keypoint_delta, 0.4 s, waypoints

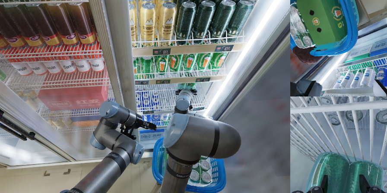R 303 841 690, 33 55 77, -94 26 22, 53. L 23 769 363, 56 82 12, -77 47 43, 87. Camera 890, 0 80 60, 100 0 0

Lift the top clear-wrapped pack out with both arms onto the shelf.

R529500548488499511486499500 L508497493496504488491508476
